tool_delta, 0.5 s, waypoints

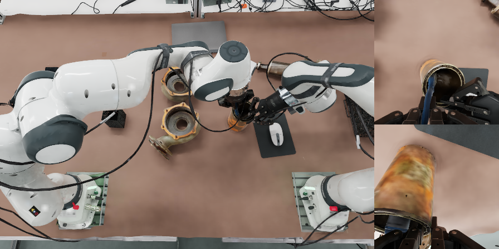R 241 891 323, -63 74 -24, 41 6 -91, 14. L 178 811 354, 21 98 1, 96 -21 19, 10. Camera 1035, -2 95 32, 100 2 0

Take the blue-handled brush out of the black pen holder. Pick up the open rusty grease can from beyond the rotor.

R502501501499501500486 L499493512500500498490
